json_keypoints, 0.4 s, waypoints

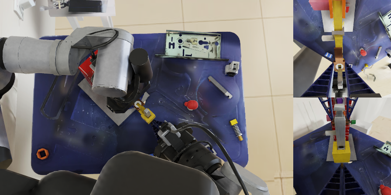R 258 15 140, 42 77 -47, 88 -48 0, 5. L 288 73 224, -4 -10 -99, 89 -46 1, 26. Camera 138 -1 1166, 18 5 -98, 28 -96 0
{"right": {"points": [207.4, -78.0, 196.8, 247.1, 20.9, 140.3, 269.0, 9.0, 140.3]}, "left": {"points": [293.4, 85.4, 343.3, 308.7, 62.5, 224.3, 268.1, 83.8, 223.8]}}

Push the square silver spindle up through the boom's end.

{"right": {"points": [207.5, -78.1, 196.8, 249.5, 19.6, 140.4, 267.0, 10.1, 140.4]}, "left": {"points": [290.0, 76.5, 332.4, 293.6, 60.5, 213.1, 275.9, 69.9, 213.0]}}
